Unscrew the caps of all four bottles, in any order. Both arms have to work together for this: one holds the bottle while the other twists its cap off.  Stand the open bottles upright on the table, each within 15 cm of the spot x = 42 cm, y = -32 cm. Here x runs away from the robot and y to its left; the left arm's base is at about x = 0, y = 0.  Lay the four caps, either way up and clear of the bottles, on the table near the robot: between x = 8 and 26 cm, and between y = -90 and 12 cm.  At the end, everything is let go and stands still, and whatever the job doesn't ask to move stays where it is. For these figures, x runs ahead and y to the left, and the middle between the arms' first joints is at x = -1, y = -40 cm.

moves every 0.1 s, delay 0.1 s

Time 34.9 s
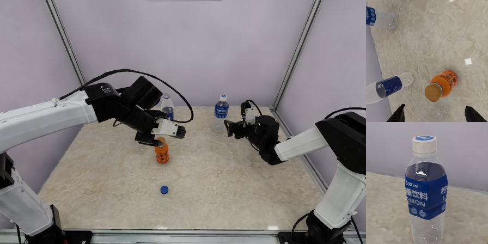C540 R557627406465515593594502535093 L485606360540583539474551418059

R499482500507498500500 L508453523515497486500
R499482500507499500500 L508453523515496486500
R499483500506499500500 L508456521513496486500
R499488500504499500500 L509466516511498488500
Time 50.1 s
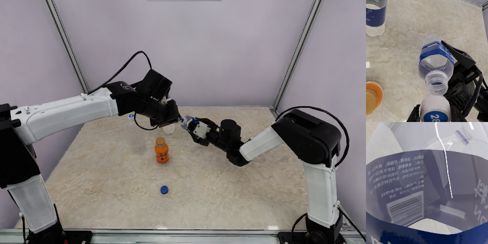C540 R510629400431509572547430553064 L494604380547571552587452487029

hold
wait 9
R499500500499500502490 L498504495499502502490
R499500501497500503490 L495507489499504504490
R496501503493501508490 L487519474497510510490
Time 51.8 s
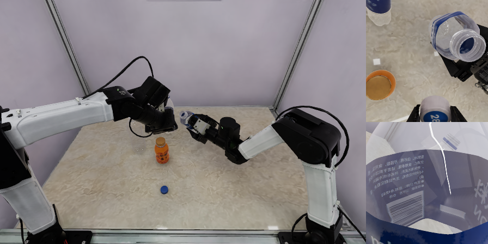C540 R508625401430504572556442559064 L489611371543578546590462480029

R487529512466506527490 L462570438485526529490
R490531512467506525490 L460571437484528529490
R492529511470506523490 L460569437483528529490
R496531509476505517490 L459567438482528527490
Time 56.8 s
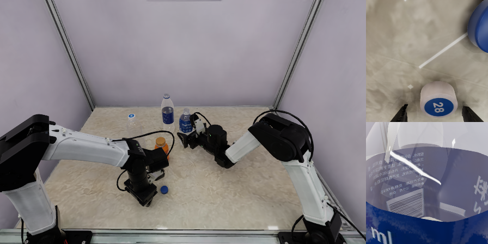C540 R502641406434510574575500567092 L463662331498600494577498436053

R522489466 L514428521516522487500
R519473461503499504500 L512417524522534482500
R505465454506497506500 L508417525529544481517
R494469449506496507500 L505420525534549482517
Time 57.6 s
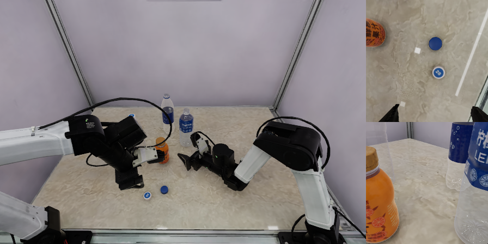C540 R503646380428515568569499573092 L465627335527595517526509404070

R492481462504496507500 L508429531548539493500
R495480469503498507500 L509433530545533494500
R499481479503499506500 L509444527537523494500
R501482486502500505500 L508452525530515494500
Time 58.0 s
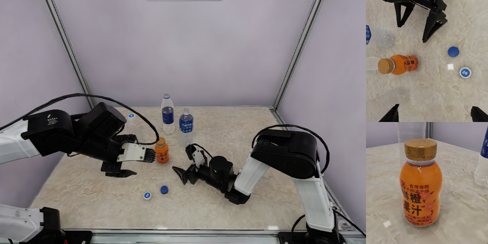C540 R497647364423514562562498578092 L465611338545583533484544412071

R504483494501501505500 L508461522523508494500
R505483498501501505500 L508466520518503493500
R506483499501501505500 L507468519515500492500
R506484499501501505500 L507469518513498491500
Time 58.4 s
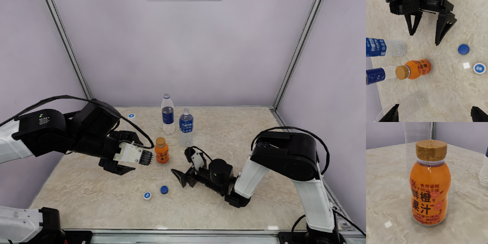C540 R496646362422513562562498578092 L465608340548580537473554420071

R506484499501501505500 L507469517512498490500
R506484499501501505500 L507469517511497490500
R504485499501501504500 L507471515510497490500
R502489500500501503500 L507476512508498492500
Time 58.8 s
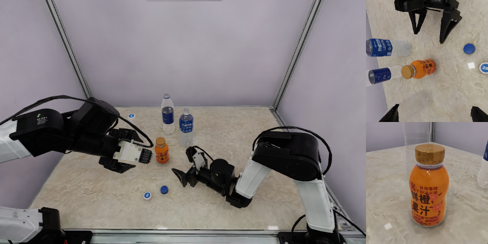C540 R497644362422511562562498578092 L465606342549577541474558423071

R501495500 L506483508506499494500
L504491505503499496500
R501505499 L502497502
R500504499
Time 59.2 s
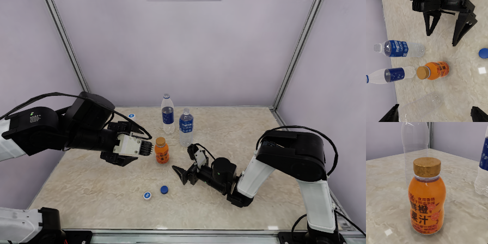C540 R497641362423508563563500578092 L467600344553571547479564427071

R500504499
R500504500 L500502499
R500503500 L499502499
R499503500 L499502499
R499503500 L499502499
R499503500 L500502499
R499503500 L500502499
R500503500 L500502499
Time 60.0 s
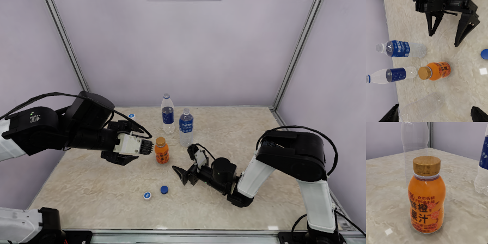C540 R497642362423509563563500577092 L467600345554570547479565427071

R499502500 L500502499
L499502499
L499502499
L499502499
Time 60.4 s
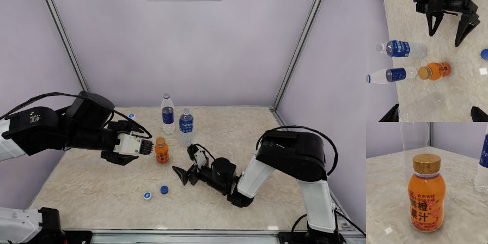C540 R497642362423510563563500577092 L467600345554570547480565427071

L499502499
R494499504 L499502499
R489498508500499499500 L499502499
R481495516499499498500 L499502499
R475494522498498496500 L499502499
R473508522499499498500 L499502499
R475522522501499500500 L499502499
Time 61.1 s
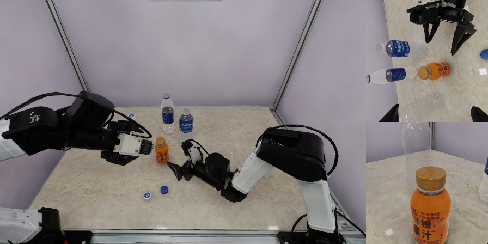C540 R491638365422509562563500578092 L467600345554570547480565426071

R474540526503501502500
R472547529504501503500
R471528531505501505500
R473506530505501507500
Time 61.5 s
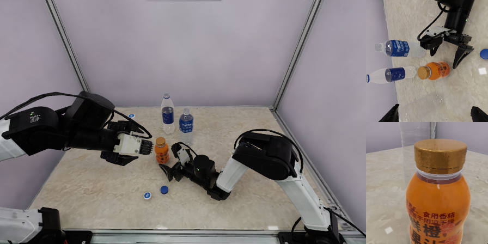C540 R481652372423511562563500578092 L467600344553570547480565426071

R480491524505500506500
R486491518504500505500
R495501511
R500510507
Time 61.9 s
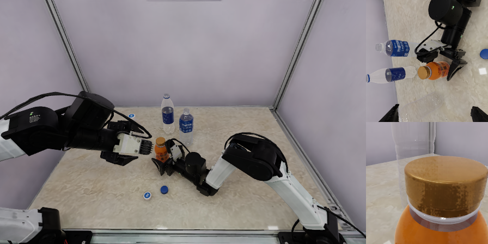C540 R474649378422502563563501578092 L467600344553570547480565426071

R503511506
R502508506
R502507506
R502507505
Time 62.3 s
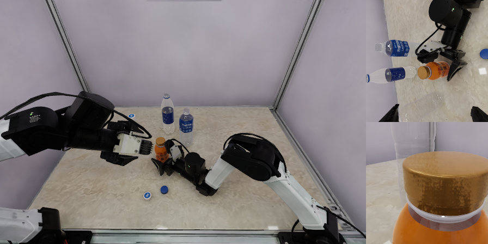C540 R474651378422502563563501578092 L467600344553570547480565426071

R501504503
hold
R499497500
R499497500
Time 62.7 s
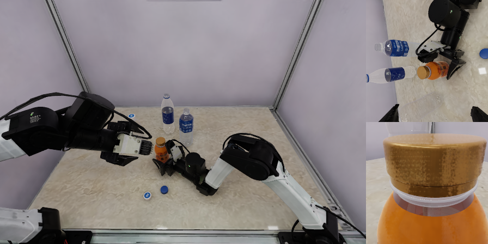C540 R475653379423504563563501578092 L467600344553571547480564426071

R500498500
R500498500
hold
hold
R500498500
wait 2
R500498500500500500460
R500498500500500500460
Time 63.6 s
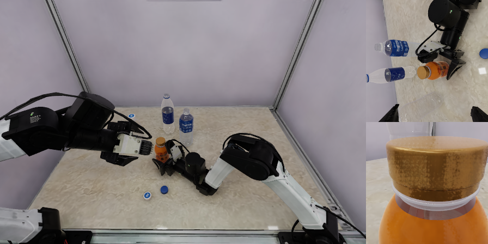C540 R474653379422503563563500578086 L467600344553571547480564426071

R500498500500500500469
R500498500500500500490
R500498500500500500491
R500498500500500500491
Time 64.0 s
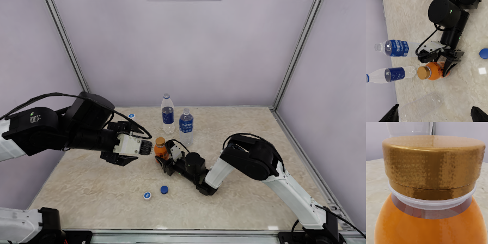C540 R474653379422503563563500578058 L467600344553571547480564426071

R501491500 L502500501
R501484500501500499490 L503501502
R507469496508501493490 L507503505
R513454492514503487490 L510505509
R525444483527505475490 L514507512
R533440478537506466490 L518508516
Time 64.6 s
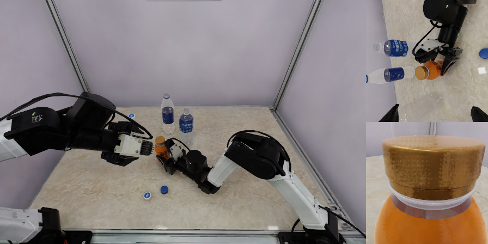C540 R477647378423505563563490577058 L467601345553571546479564426071

R535454477539506463490 L518505516
R532469476537506462490 L517503515
R524486482528505468490 L514499512502501498500
R519497487520505474490 L512497510502501498500
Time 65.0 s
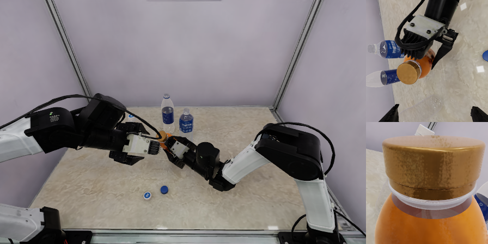C540 R486630373427504568557448564058 L471605348551573546479563425071

R512501492512504483490 L509496508502501498500
R507501495506502490490 L508495507502501498500
R505501495503502494490 L507494506502501497500
R504499495501501497490 L507494506502501497500
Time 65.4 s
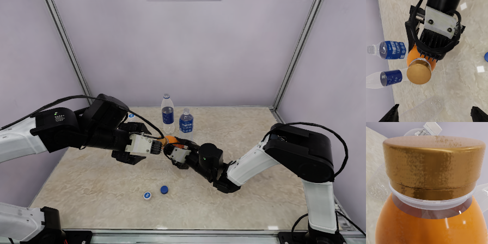C540 R489630371429507571548431554058 L472605349551573546479563425071

R504498495 L507494506502501498500
R503497495 L506495504
R502497495 L505496502
R501497497 L504494501
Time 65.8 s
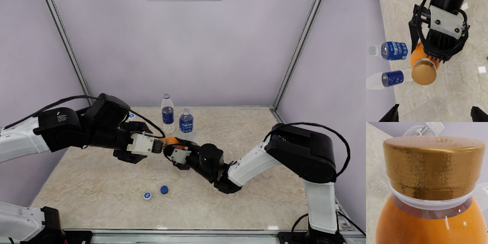C540 R490630371430508571546429553058 L473606350551572547479563426071

L503493501
R501502500 L502494501
R501502500 L501498500
R500501500
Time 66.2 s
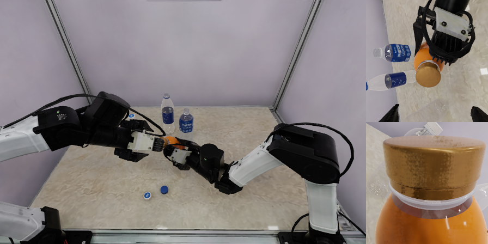C540 R490629370430508571547429553058 L474604350553571547479565427071

hold
hold
L499502499
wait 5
L502505502
L504508505
L510516511
L515522517
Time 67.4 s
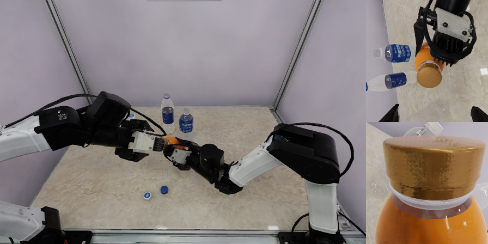C540 R490629370430508571546429553058 L474604351553571547479565426071

L517526521
L518529522500500499500
L515523518
L513517514
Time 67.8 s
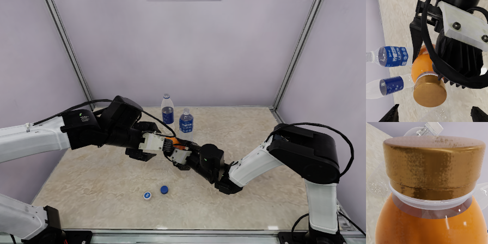C540 R490629370430508571546429553058 L479612356551572547479563426071

L508509508
L504505505
L501505502
L499506501
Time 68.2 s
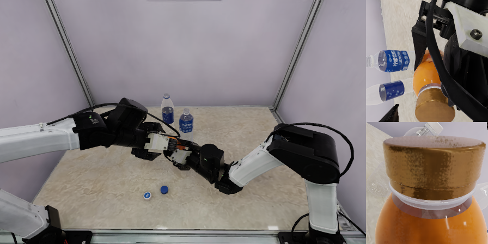C540 R490629370430508571547429553058 L482613359553570547480565426071

L498507501
L498507500
L498507500
L499504500
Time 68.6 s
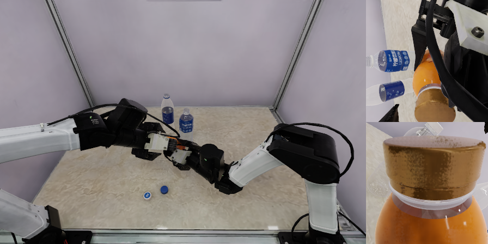C540 R490629370430508571547429553058 L482614359553570547480565426071

hold
hold
hold
hold
L500500500499499500460
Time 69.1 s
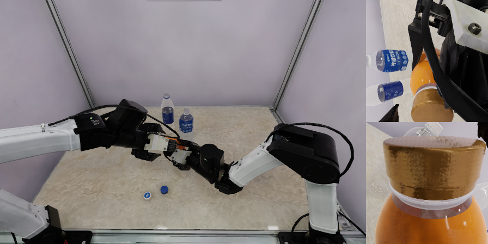C540 R490629370430508571547429553058 L482615359553570547480565426071

L500500500499499500460
L500500500499499500472
L500500498499500500491
L500500499499500500491
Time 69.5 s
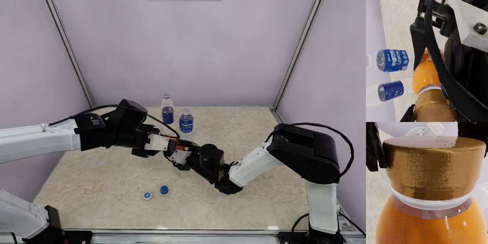C540 R490629370430508571546429554058 L482615359553570547480565426039

L500500499499500500491
hold
L500500498488485489490
L500500498476469479490
L500500498466456469490
L500500498460449464490
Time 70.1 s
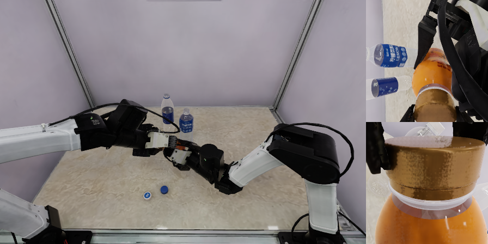C540 R490630370430509571546429554058 L482615359553570547496558418039

R500498501 L500499498458445461490
R500498501 L499498498457443460490
R500498501 L499498498456443459490
R500498501 L499498498456442459490
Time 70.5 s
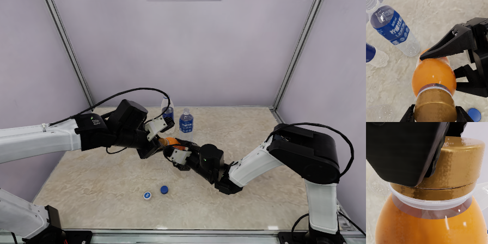C540 R490630370430509571546429554058 L481615360554570547553516416039

R500498501 L499498498456442460490
R500498501 L499498499456442460490
R500498501 L497495497468457471490
L495493495479473481490
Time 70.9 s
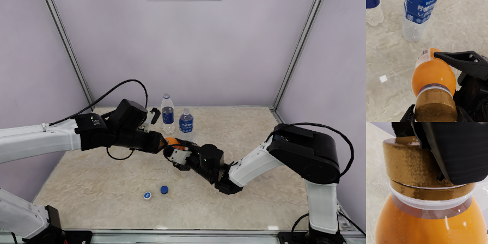C540 R490630370431509571546429554058 L481615360554569548584464458039

R499498500 L491489491489486491490
R498498499 L488485487494493495490
R498498499 L486483486497496498490
L486482486
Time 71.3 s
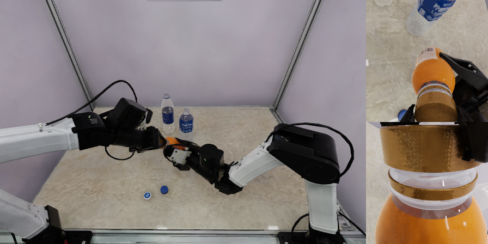C540 R490629370430508571546429554058 L480614359554570548584450478039

L489486489
R501505501 L494488494
R501508500499501497490 L496487497
R501508500499500497490 L498486498503500499490
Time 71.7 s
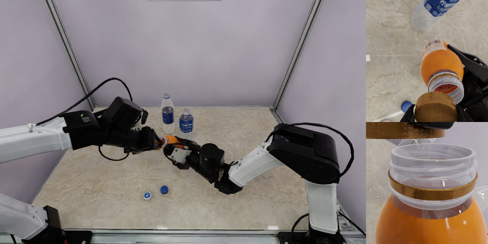C540 R489627370430505571548430553058 L477613356552572546585450481039

R501508500499500497490 L499485498503500498490
R501508501499500497490 L500485498503500498490
R501507500499500497490 L500485499503500498490
R500507499499500497490 L500489500503500498490
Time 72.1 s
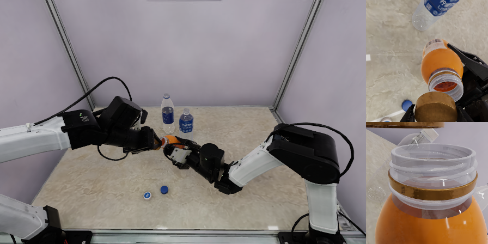C540 R489627370430505571548430553058 L477612356552572546585450481039

R500507499499500497490 L499495501
R501506499
R501504500 L499503501
R501503500 L499503501
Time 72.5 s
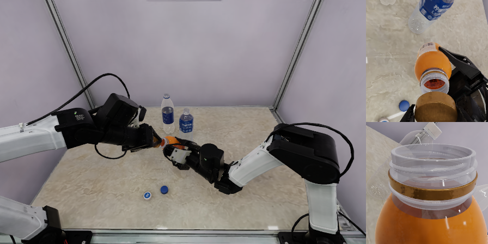C540 R489628370430507571547430553058 L477609356554570547584449480039

R501502500 L500503501
L500503501
L500503500
L500503500
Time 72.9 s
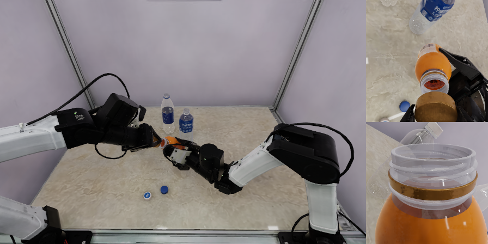C540 R489629370430508571547430554058 L477609356553570548584449480039

L500503500
L500503500
L500503500
R499503501498500502490 L495506498499502502490
R498505503496500504490 L489509496498503504490
R494510508490501510490 L476521492495506511490
R489512511485501517490 L464532488493509517490
R483514517478502526490 L452549487488510524490
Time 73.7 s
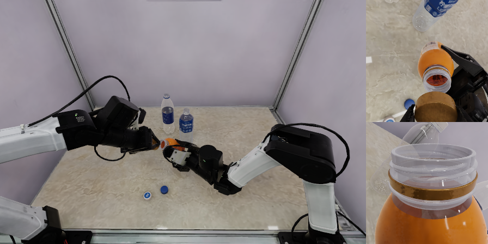C540 R489633370430510571547432556058 L474612355551573546586453479039

R480514523474503534490 L446562485484511529490
R479514527471503539490 L445570482480512532490
R479514527470503542490 L446574481476513533490
R482514521474501539490 L446576479473513532490
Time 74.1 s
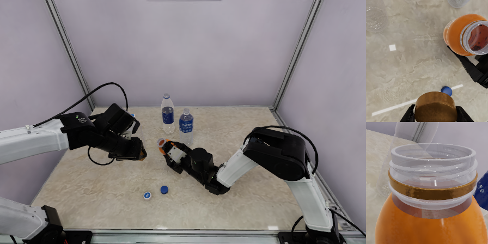C540 R484641375431511572561454565058 L462624354536585538593470478039

R485512516479500534490 L445574477472513530490
R490508509486499526490 L454566477475511523490
R493504506491498520490 L463559479478510518490
R495498505495498515490 L476545483484507511490
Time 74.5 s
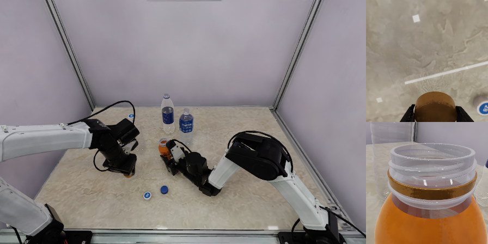C540 R481652380432510573572487569058 L447647351510598515596494473039

R495499503498498511490 L485535488489505506490
R496500503499498508490 L493523493494503502490
R497501502499498506490 L496515496496501500490
R498501502499498504490 L497510496496500499490
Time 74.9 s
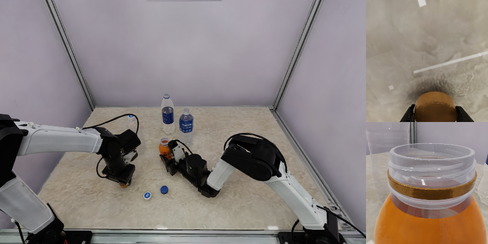C540 R480653381431504573572497569058 L442659348501600504595501468039

R498501501499498503490 L496507496496500500490
R498500501499498502490 L495505494495500500490
R498500501499498502490 L495505494495500501490
R498501501499498502490 L495505493494499501490
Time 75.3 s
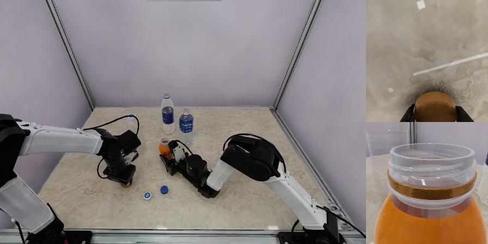C540 R480653381431503573572498569058 L442660349502600506594500467039

R498500501499498502490 L495504493494499501490
R498500501 L495504493494499501490
R498500501 L496502493496500501490
L497501494497500501490
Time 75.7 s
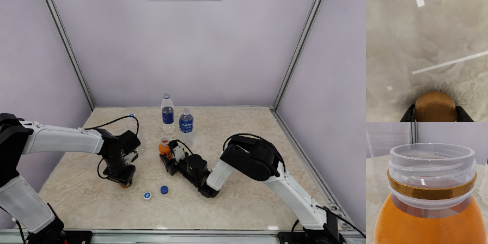C540 R479653381430503572572499570058 L442661349502600503595499468039

L497500495
L497500495
L497500495
L498500495
L498500495
L498500496
L498500496
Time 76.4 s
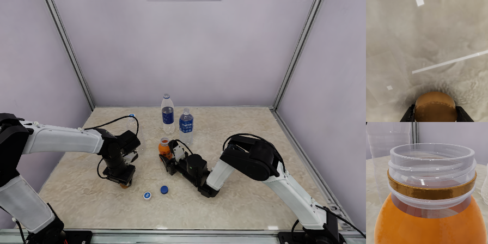C540 R479653381430503571571500570058 L442661348502600503595499468039

L498500496
hold
L503500505
L503500505
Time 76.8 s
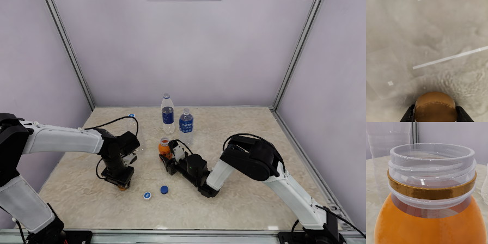C540 R479653381430503571571500570058 L440661346500600499595499468039

R500501500500500500531 L503500505502500499526
R500500500500500500531 L503500505502500499526
R500500500500500500524 L503500505502500499521
L503500505
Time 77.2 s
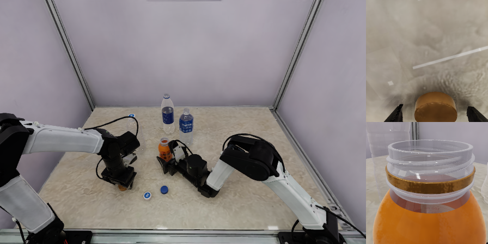C540 R479653381430503571571500570086 L440661346500600499595500468063

R505497496 L502493505
R509496491 L503486505502500498500
R519487480496500501500 L503470510506498492500
R527474470494501503500 L504454516511497486500
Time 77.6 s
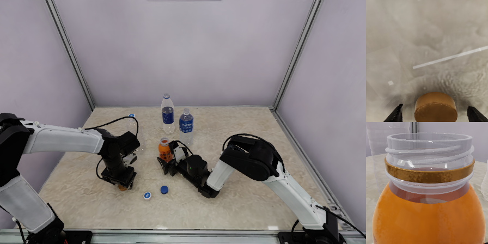C540 R480654381430504571571499570087 L440661346500600499595500468063

R526454469484502509500 L504449524519496476500
R516431473477503516500 L504452530525496469500
R508420478470505520472 L503465531529498467531
R510428480465507519472 L503477531531501468531
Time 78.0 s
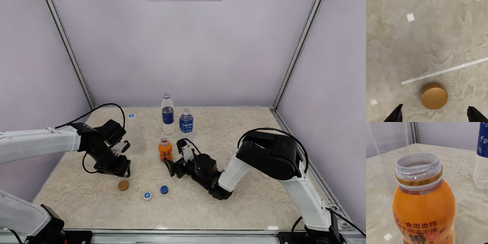C540 R487648374430511571571510569087 L440649351517598513595487473063

R514450480461509515481 L507477535536504469520
R517470480458509510500 L509470540541506470500
R516475480458511508500 L509462542545508473500
R516469481459512509500 L508456543548509476500
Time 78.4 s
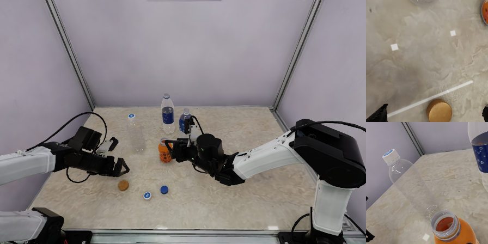C540 R489622369431519570568549554060 L436648356542582539590467471093

R517461480461514510500 L507453541549511481500
R518460478462516510500 L504451538550511485500
R521460477462517510500 L502447534550511489500
R524461476462519510500 L500445531550511492500
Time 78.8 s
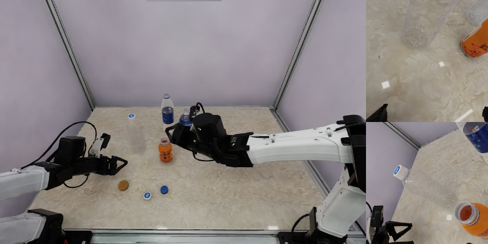C540 R490606365435533568563573525060 L434644364556556560583464457093

R528460475462520510500 L498445527549510496500
R531458474462522511500 L496445523549509499500
R531463475466521510500 L496446518546508501500
R531469476470520509500 L496447514543507502500
